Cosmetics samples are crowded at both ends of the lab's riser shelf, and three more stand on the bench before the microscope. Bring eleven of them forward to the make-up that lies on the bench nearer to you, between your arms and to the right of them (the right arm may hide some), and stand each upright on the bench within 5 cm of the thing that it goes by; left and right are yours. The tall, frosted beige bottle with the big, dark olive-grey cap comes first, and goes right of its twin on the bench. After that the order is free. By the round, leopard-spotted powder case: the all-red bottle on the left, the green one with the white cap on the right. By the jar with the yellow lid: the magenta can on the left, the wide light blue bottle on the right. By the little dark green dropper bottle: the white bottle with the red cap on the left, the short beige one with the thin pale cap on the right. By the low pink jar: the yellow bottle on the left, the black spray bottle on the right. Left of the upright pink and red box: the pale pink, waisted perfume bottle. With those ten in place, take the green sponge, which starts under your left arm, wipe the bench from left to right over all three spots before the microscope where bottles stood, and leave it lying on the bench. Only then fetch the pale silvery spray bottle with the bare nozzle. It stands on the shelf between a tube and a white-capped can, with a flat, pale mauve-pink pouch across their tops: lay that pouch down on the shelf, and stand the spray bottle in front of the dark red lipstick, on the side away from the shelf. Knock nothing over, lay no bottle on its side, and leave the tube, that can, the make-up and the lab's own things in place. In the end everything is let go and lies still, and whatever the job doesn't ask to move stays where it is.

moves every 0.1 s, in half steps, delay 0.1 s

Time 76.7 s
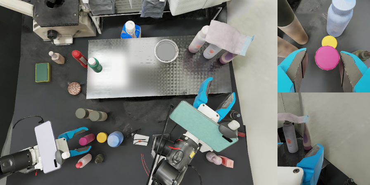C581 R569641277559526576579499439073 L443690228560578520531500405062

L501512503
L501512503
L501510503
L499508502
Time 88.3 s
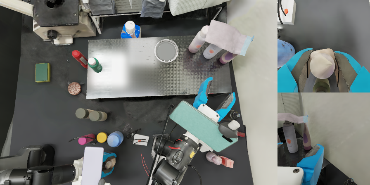C581 R569641277559526576579499439073 L469705201553585495492499400038

L503528502
L504518500501502503533
L503512502501502503533
L502512501501500503523
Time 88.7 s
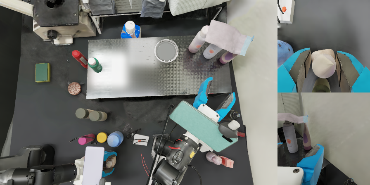C581 R569641277559526576579499439073 L469706201553584495492500400057

L500514500
L499514502
L499516502
L499516502
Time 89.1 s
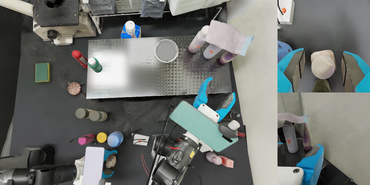C581 R569641277559526576579499439073 L469706201554584495492500400070

L499514502
L497512501
L497508501
L497504501
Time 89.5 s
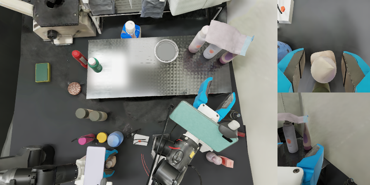C581 R569641277559526576579499439073 L470707201553585495492500400070

L497504501
L497502501
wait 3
L486482501
L474462501501502503500
L458430506
L451402509498500499500
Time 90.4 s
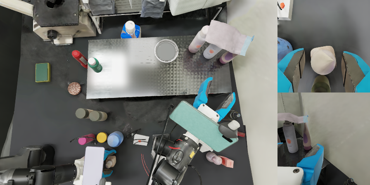C581 R569641277559526576579499439073 L467706201551586495492500400070

L448382531499494493500
L446376547501488489500
L452376576505478487500
L459380601509470484500
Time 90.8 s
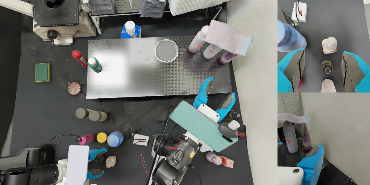C581 R569641277559526576579499439073 L460688206554584498496501400070

L470390627512460484500
L476398640513456482500
L480408649512452484507
L480414654512450486507
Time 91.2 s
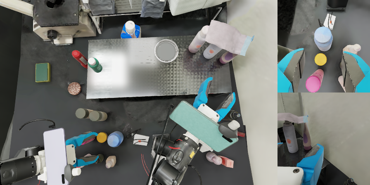C581 R569641277559526576579499439073 L456672226560579515518505402072

L479424656509448489507
L477434659506446494505
L475444663501446494500
L473452662498448495500
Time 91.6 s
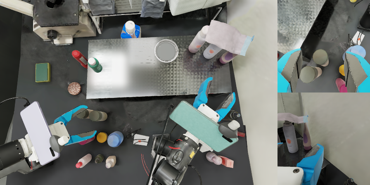C581 R569641277559526576579499439073 L454659251557573537546508412080

L475460663499450493500
L478454662500452488500
L488462647501460487500
L492470636501466487500
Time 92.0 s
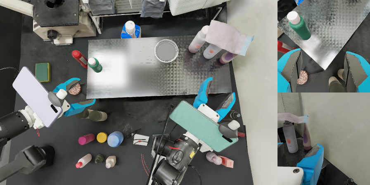C581 R569641277559526576579499439073 L451655277546573550569506428081

L504486603497476489500
L511496578493484492500
L515496543495492493500
L513492519499498493500
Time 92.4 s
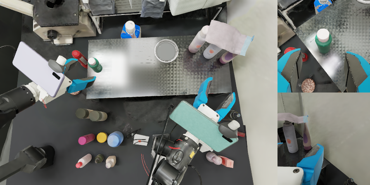C581 R569641277559526576579499439073 L450655295541573554579502438081

L507486504501500494500
L505484503
L504486500
L503486502
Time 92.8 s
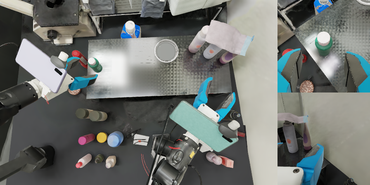C581 R569641277559525576579499439073 L451656296541574554579501439081

L503486502
L502488501
L500490500
L500492500
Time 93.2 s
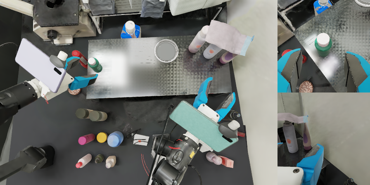C581 R569641277559525576579499439073 L452655296542573554579500439081

L500494500
L498494499
hold
hold
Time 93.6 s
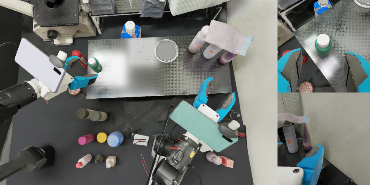C581 R569641277559525576579499439073 L452655296542573554579500439081

hold
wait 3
L507510508
L514522517
L523536529
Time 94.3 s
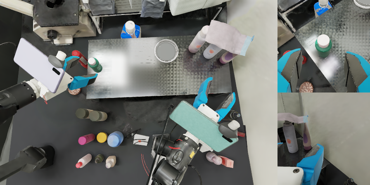C581 R569641277559525576579499439073 L452654296543572555579500439081

L528554536
L530566537
L529568535
L524556527
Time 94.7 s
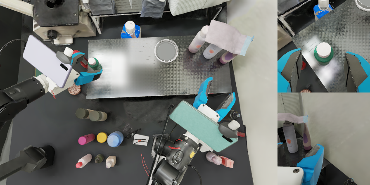C581 R569641277559525576579499439073 L456658301543571556579500439081

L518544521
L509530512497500501492
L504524505497500501492
L502522501496500503485
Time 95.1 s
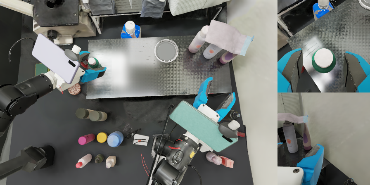C581 R569641277559525576579499439074 L458662304543571556579500439076

L503520499496500503485
L503518499496500503485
L500518500496500503491
L499518502
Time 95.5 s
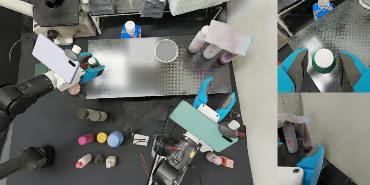C581 R569641277559525576579499439074 L458663305543571556579500439055

L500516500
L501510498
L501504498
L500498500500500500492
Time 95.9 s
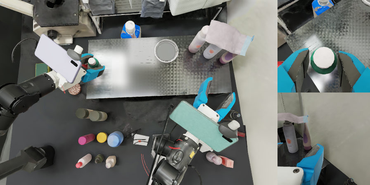C581 R569641277559525576579499439074 L458665305543572554579500439053

L498496499500500500492
L498490499500500500485
L498484499500500500485
L498472499500500500485
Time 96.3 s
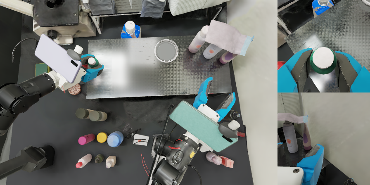C581 R569641277559525576579499439074 L458665304543572554579499439040

L498460499500500500485
L500462500503500499492
L502470501504500497492
L499482502503498499492
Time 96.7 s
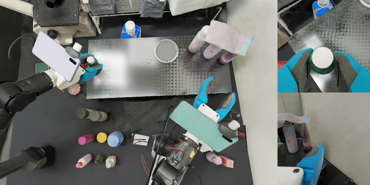C581 R569641277559525576579499439074 L458662304542573554579499438038

L499486502
L499486502
L502484501
L503486499
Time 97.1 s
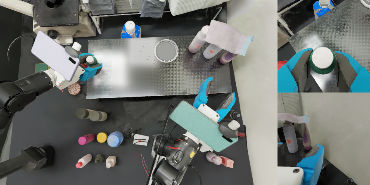C581 R569641277559525576579499439074 L458661305542573554579500439038

L503490499
L501496498
hold
hold
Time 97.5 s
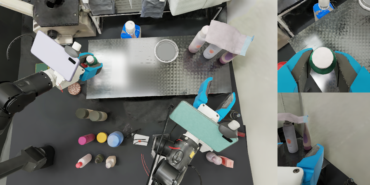C581 R569641277559525576579499439074 L458660305542573554579500439038

hold
L477488492504498497490
L454480483505496496490
L418486470506490497490
L392492464506486497490
L393524458505486498490
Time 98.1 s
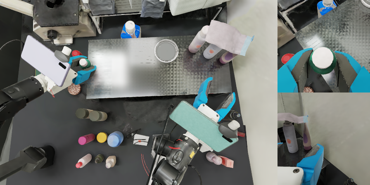C581 R569641277559525576579499439074 L450659300541572557581500442038

L403550459502488501490
L426592456500492500490
L443624450498494499490
L474642453501498498490
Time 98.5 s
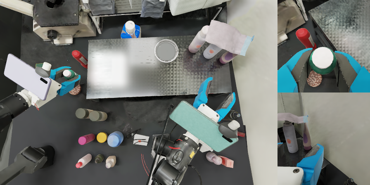C581 R569641277559525576579499439074 L434669292536572559585501448038

L497646461502502497490
L517620478503504495490
L529594489504506493490
L530562501506504494490
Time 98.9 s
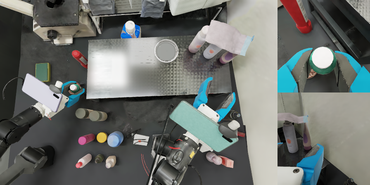C581 R569641277559525576579499439074 L432694284536574557585500447038

L525548505505504496490
L516540504
L508536502500500500490
L506528501
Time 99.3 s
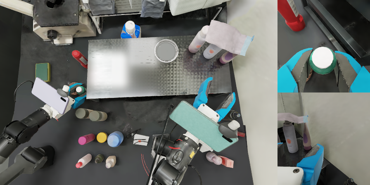C581 R569641277559525576579499439074 L435702284539572558583499445038

L503520502
L501512503499500502515
L499508502499500502515
L499506502500500500510
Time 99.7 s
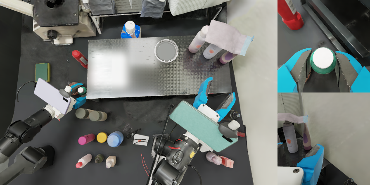C581 R569641277559525576579499439074 L436704284539572558583500445046

L499506502
L500508500
L498510499
L498510499
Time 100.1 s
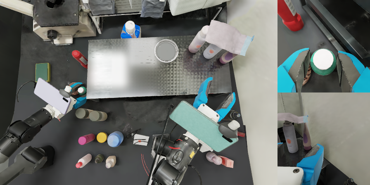C581 R569641277559525576579499439074 L436703284539572558583500444051

L497510498
L497512496
L497510496
L497508498
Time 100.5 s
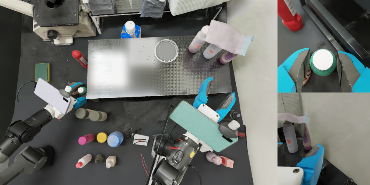C581 R569641277559525576579499439074 L436704284539572558583500444051

hold
hold
hold
hold
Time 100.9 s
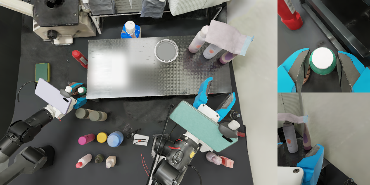C581 R569641277559525576579499439074 L436704284539572557583500444051

L488490484498502503500
L476482468499504506500
L459468450500506509500
L448456441502508513500
L437444444506508515500
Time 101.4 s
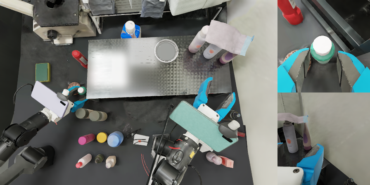C581 R569641277559525576579499439074 L432702278538574556582501443051

L430436449506506517500
L437422478508500514500
L445412504508496511500
L468402553505488503506
